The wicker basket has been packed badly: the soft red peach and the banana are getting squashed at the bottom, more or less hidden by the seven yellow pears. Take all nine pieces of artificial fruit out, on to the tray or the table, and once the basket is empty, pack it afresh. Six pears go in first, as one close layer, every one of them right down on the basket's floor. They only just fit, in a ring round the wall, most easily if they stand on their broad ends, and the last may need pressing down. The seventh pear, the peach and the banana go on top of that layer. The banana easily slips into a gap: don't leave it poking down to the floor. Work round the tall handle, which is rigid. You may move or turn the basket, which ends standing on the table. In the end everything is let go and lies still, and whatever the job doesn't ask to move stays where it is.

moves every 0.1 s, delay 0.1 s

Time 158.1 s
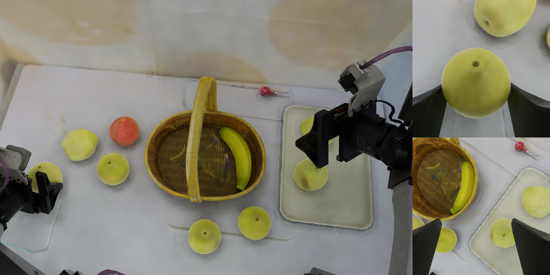C566 R551661325449558563585520550086 L411712317529554579596490472068

L502501499
hold
hold
hold
R494510500499500496500 L500500499500500500520
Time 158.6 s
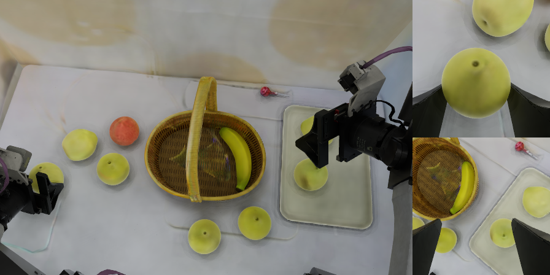C566 R551661325449558563585520550086 L411712317529553579595490472068

R488519499497500492500 L501501499500500500520
R479531497494502488500 L499495494500500500514
R476538495493505486500 L498489489499500501500
R479539494492507485500 L495483487
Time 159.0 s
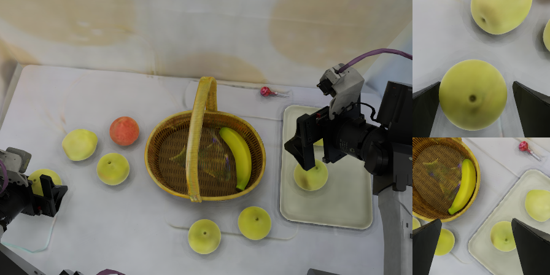C566 R542668324453565560584510554086 L413712313531555578595484473087

R482539494492510483478 L493469493502500507500
R483539497493511481478 L493459498503500510500
R486536498494511482488 L494457500503500511500
R490534500495512482491 L499458505501499511500
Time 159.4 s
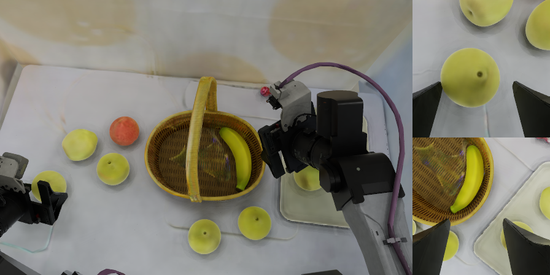C566 R533677322464573557585501553065 L414704310530555578595487473087

R490535501495512482491 L506459509499498510500
R489535501495511481494 L512457511497497509500
R496527501496510486500 L507467508497496506500
R498523502498509487500 L508469508496495504500
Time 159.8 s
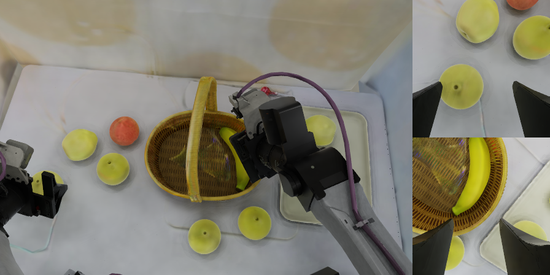C566 R526687322480582554586489549056 L419692313526557578595496471087

R496522503499508488500 L513469510495497502500
R491525502498507487500 L517462513496498503500
R495520502499506490500 L510467511498497504500
R499515505501506492500 L512469509498498501500
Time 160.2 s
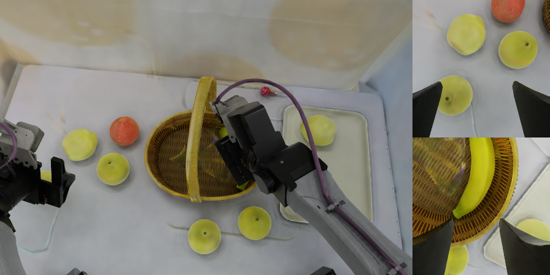C566 R523693322489585551586482548056 L425684316528560575595496468087

R500512508502505494500 L518469508497501498500
R499517507500504494500 L524463511498504497500
R499514504500503495500 L517470511499503498500
R500513505500502496500 L518473510499503497500
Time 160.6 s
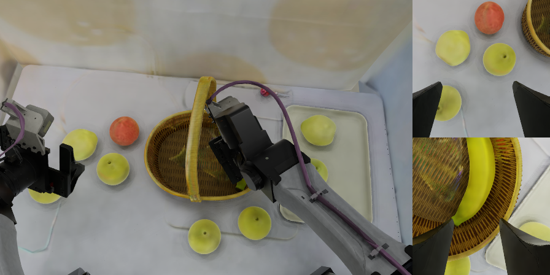C566 R522697324493585552587479545056 L433675319536561571592491461087

R501513506501502497500 L524473509498505495500
R502515506500502497500 L528470510499506494500
R504514503500502496500 L520474509500504495500
R506512500499502496500 L519477507500503495500
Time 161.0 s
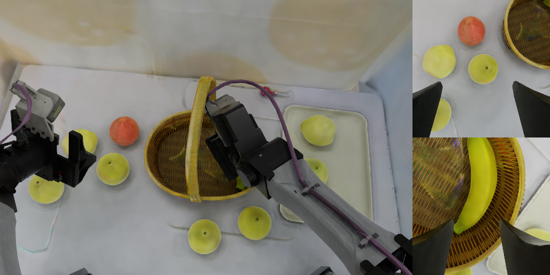C566 R521698326493584553587479545056 L441669321544560567588486455087

R506510499499502496500 L518479507499503496500
R506509499500501496500 L519480506499503496500
R506509499500501496500 L515481506500502497500
R506508498499501496500 L513483505
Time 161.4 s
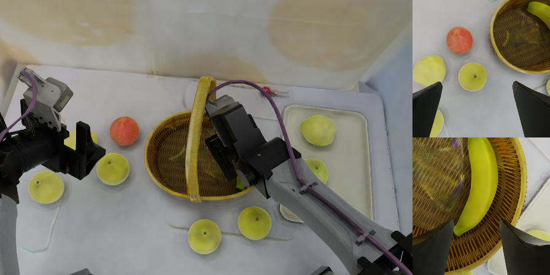C566 R521699326493584553587479545056 L446666323549559565586483451087

R506507498499501496500 L509486504
R505507499500501496500 L507487504
R505507499500501496500 L506487504500499500500
R506507499500501496500 L506486505
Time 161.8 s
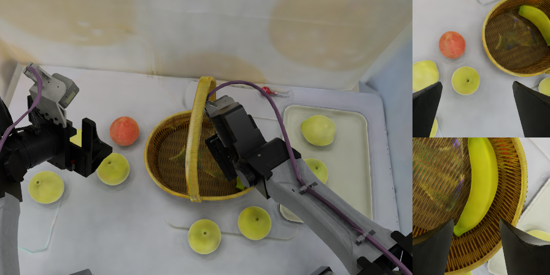C566 R521699326493584553587479545056 L449664323551558563584480450087

R506507499500502496500 L506486506500500501500
R506507499500502496500 L505487505
R506507499500502496500 L502490505
R506507499499502496500 L500491503
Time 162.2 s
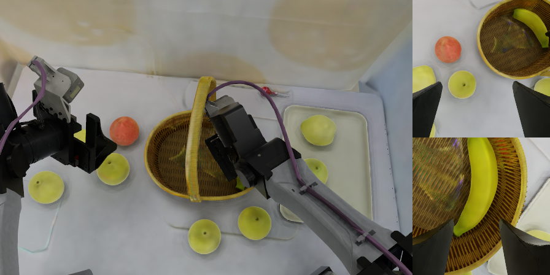C566 R521699326493584553587479545056 L451663324553558562583479448087

R506507499499501496500 L499492503501497502500
R505506499499501497500 L499492503501498502500
R504505498 L499492503501498502500
R504505498 L498492503501498502500
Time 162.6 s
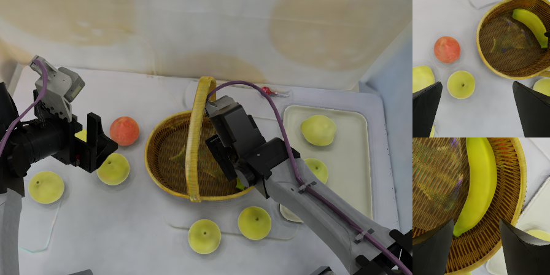C566 R521699327494585553587478545056 L451663324553558562583479448087

R504505498 L498492503501498502500
R504505498 L498492503501498502500
R504505499 L498492503501498502500
R504505499 L498492503501498502500
R504505499 L499494502
R503504499 L499497501
R503504498
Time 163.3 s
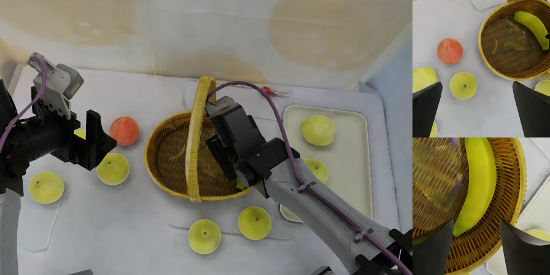C566 R521700326494585553587478544056 L451661325552558563584481449087

R503504499
R503504499
R503504499
R503504499
